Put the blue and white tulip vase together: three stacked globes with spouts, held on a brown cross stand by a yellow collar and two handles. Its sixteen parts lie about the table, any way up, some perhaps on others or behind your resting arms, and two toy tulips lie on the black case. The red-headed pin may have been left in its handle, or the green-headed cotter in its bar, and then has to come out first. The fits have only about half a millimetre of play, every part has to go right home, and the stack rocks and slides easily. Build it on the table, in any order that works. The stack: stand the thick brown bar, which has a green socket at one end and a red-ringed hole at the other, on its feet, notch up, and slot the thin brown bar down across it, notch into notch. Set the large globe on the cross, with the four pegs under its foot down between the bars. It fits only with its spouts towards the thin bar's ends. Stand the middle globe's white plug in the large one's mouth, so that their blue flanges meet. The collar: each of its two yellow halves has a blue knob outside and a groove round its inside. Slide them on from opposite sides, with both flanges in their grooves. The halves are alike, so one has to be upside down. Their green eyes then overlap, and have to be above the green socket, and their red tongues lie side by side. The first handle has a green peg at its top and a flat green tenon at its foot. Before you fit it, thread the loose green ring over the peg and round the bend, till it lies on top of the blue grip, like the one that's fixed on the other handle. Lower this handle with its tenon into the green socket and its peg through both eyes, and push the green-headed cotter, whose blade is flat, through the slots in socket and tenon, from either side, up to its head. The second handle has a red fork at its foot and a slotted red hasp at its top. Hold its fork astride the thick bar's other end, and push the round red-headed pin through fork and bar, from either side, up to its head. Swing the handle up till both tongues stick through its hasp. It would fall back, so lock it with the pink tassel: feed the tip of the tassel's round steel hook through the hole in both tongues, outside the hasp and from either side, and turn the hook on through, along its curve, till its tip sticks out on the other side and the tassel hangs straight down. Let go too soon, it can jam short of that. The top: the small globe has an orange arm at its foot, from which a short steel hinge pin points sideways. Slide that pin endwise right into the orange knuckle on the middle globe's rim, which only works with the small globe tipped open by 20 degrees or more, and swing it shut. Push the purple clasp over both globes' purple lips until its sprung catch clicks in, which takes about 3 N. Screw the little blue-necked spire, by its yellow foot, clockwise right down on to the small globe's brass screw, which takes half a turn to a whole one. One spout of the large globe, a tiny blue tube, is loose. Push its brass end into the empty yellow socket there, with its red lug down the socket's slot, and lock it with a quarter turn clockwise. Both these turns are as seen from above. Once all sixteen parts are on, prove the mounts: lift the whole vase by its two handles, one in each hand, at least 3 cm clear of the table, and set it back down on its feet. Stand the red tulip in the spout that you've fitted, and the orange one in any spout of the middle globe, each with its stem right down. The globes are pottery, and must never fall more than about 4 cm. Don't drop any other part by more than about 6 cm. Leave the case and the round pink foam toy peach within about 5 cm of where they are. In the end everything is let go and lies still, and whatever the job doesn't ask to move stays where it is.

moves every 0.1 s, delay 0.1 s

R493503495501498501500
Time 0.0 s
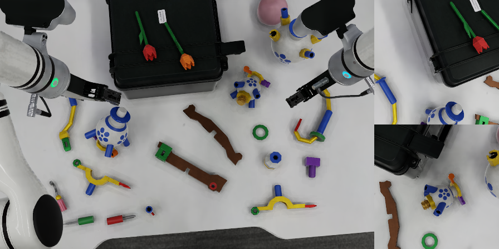C574 R556708324481598505582513555062e570628266 L463689316526596514595477479062e455630258

R487506491503496502500
R477513481504494504500
R470516476504493505500
R462520470505491505500
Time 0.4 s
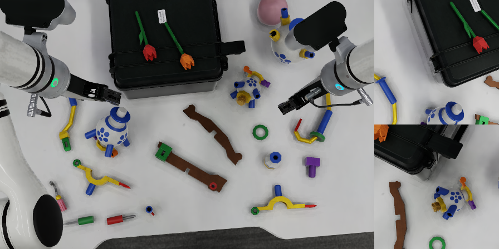C574 R552709321478597510579512560062e568634261 L463689316526596514595477479062e455630258

R458520468507490506500
R456522465507490506500e507531453
R457522466508491507500
R464521468508493507471
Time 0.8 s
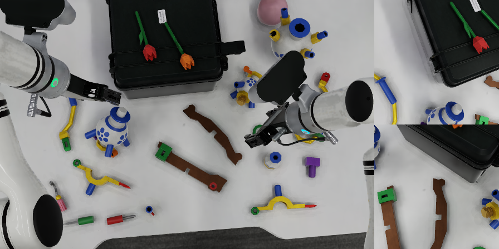C574 R536716310471594515568509573062e566646245 L463689316526596514595477479062e455630258

R467520471508494506471
R468517475508494505481
R474515478507495504500
R478512482506496504500
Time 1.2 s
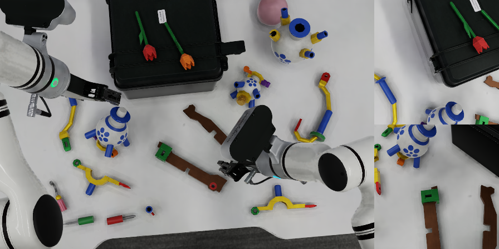C574 R520725296460589522556504583034e573653228 L463689316526596514595477479062e455630258

R481510485505496503500
R485507489504497502500e509501489
R488505492504498502500e511500494
R498503498
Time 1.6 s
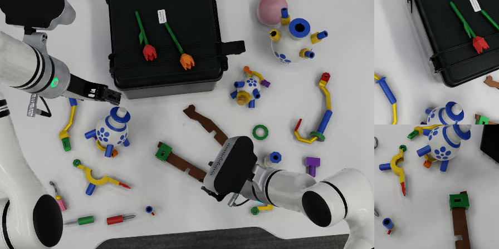C574 R511728289455585525550501586033e575654222 L463689316526596514595477479062e455630258

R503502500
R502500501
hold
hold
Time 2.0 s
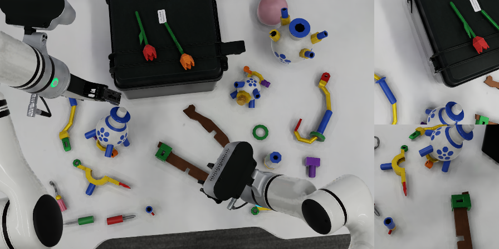C574 R511729289454585526550500586033e576654222 L463689316526596514595477479062e455630258

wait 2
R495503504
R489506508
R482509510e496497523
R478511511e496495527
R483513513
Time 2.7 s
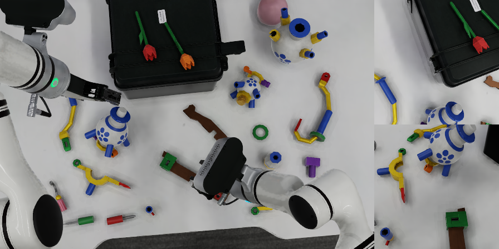C574 R506732291454585526551501586033e575653226 L463689316526596514595477479062e455630258

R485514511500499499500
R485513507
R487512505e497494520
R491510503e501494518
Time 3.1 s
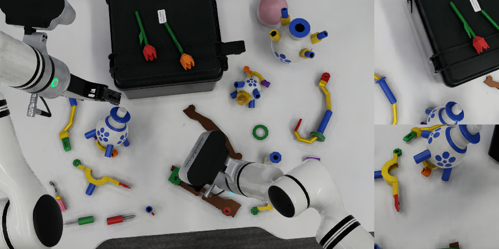C574 R501737295454585526551501586033e571652233 L463689316526596514595477479062e455630258

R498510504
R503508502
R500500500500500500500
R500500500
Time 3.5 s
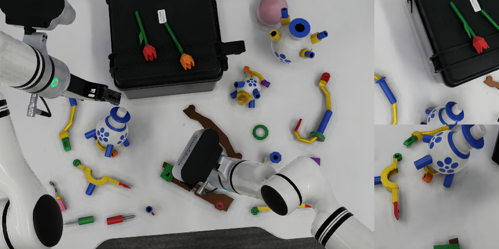C574 R498738297453584527551501586033e571650237 L463689316526596514595477479062e455630258

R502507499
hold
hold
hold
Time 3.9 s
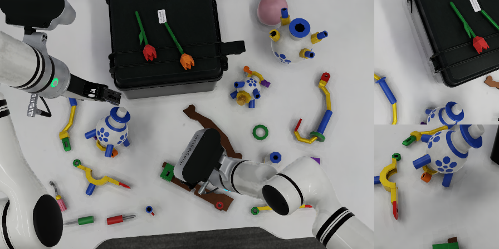C574 R499739297453584527551501586033e572650237 L463689316526596514595477479062e455630258

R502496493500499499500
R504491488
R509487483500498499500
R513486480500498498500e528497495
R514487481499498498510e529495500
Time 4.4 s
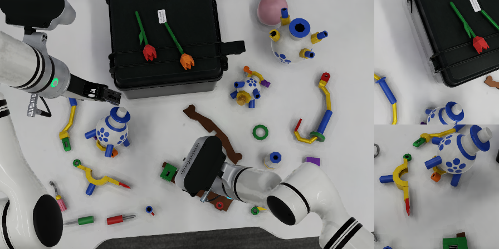C574 R499735293453584526549500587033e575651233 L463689316526596514595477479062e455630258

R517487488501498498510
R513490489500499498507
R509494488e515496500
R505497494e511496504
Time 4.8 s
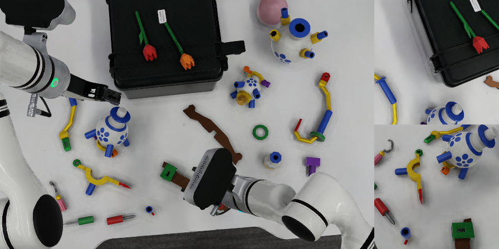C574 R504729285454585524547500588042e583650232 L463689316526596514595477479062e455630258

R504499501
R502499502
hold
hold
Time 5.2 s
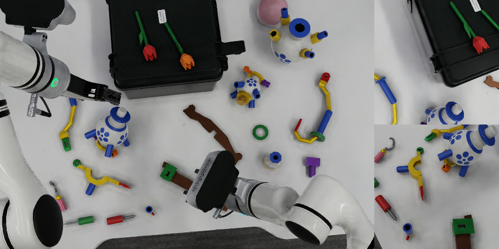C574 R505729285454585524547500588043e585649234 L463689316526596514595477479062e455630258

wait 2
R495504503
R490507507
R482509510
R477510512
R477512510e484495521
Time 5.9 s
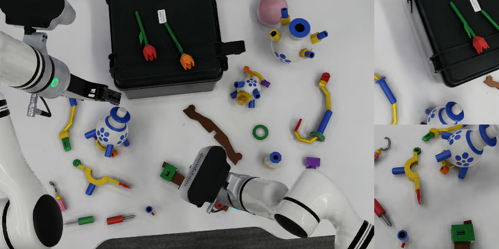C574 R501732288455586525547500588043e581649237 L463689316526596514595477479062e455630258

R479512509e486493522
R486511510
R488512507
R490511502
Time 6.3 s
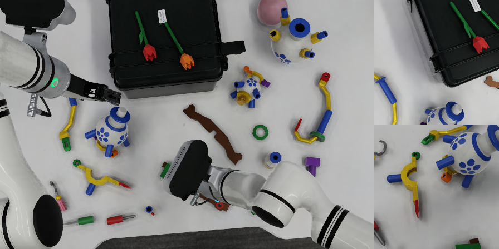C574 R495737291455586525547499588043e575647243 L463689316526596514595477479062e455630258

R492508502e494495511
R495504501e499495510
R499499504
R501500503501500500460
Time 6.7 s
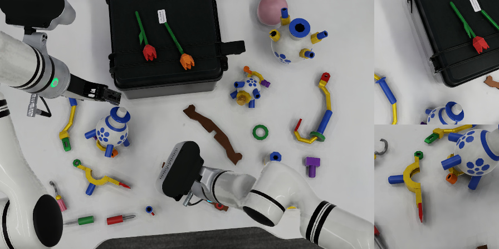C574 R492740291454585524547500588043e571646246 L463689316526596514595477479062e455630258

R501501501501500500460
R501501500500500500469
R501501500500500500469
R501501500500500500469
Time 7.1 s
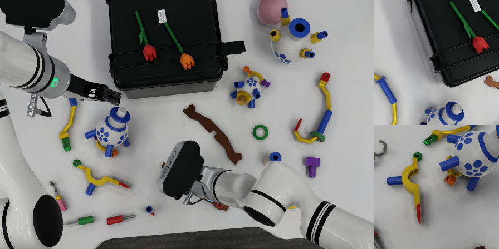C574 R492740291454585525547500588032e572646246 L463689316526596514595477479062e455630258

hold
hold
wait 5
R502490501 L505500495500498498500
R502480501499501500490 L510501489500496496500
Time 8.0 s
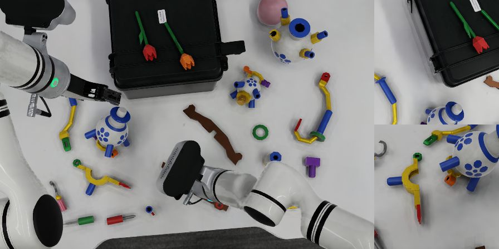C574 R492740291454585525547500588032e572646246 L464689316526595514595477480062e455631257

R500471509497506505490 L516503481499493493500
R502469514495510509490 L520503477499492491500
R507470518492513512490e523488512 L525503472498490489500
R508470520489515514490e523486513 L528503468498489487500e481531465
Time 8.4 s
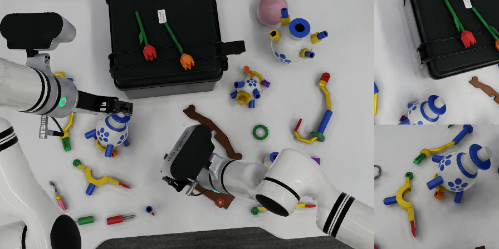C574 R493730294450583524555510583032e578644247 L471689309534592518594467490062e458637251

R508469526489516514490 L529504465498490487500
R507469526488516515490 L528505464497490487500
R507472521487516514490 L529504467497490486500
R508473522486516514490 L528503467497490486500
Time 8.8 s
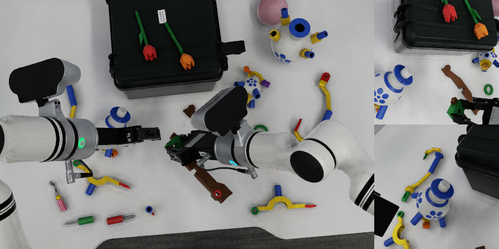C574 R496719303439577521568536564032e585640251 L483690296548585522586449507062e451648235

R506476519487513513490 L527503468497490486460
R505478518487512512490 L527503469496490487460
R503481514489509509490 L523502472496491488472
R501482512491507508490 L521501476497493489491e492503461
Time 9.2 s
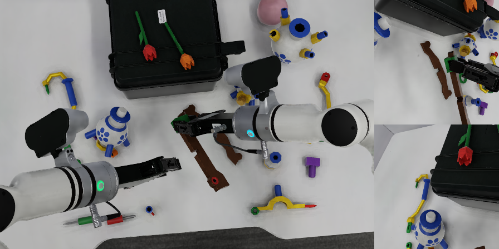C574 R500710311432570520571557542032e587638253 L495691284560575527573435521026e447653217

R500485509493506507490 L517502480497494491500e494501468
R500488508495505505490 L514502483497495493500
R498492504497502503490 L510501487497496494500
R497494502 L509500490498497495500e493498484
